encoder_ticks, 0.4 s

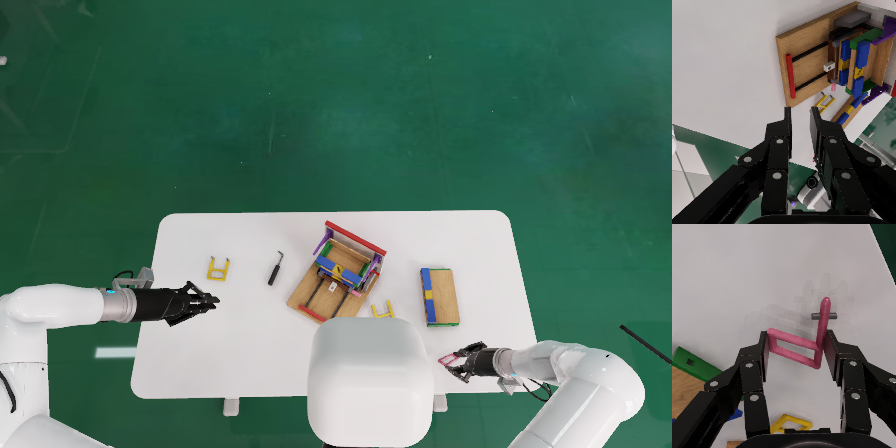R joints -60 45 9 68 -155 29 -35, 370 -339 34, 19 29 -94, -85 53 0, 44. L joints 56 -20 -92 -58 -122 -83 52, 433 310 293, 31 -53 -79, 65 -49 58, 15. Camera 75 8 1393, 47 1 -88, 4 -100 1
1368,2559,2150,2821,279,2383,1649,44,2686,1815,996,1384,655,1101,2643,15

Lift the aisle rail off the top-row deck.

1342,2566,2163,2811,281,2373,1640,0,2686,1815,996,1384,655,1101,2643,16
